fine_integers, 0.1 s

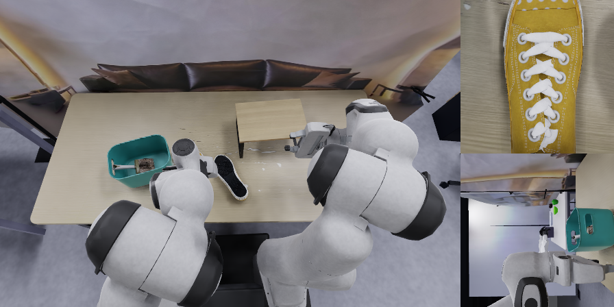R 389 -247 303, 0 100 0, 0 0 -100, 78. L 341 118 113, 0 3 -100, 4 -100 -3, 77. Camera -14 -26 1065, 44 -1 -90, -4 -100 -1
38947,-24723,30312,-15714,59,6,7791,34054,11791,11317,-31082,-603,-59,7733

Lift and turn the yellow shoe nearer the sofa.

38940,-24750,30318,-15715,60,7,7796,34966,11480,6827,-31321,-427,92,7800
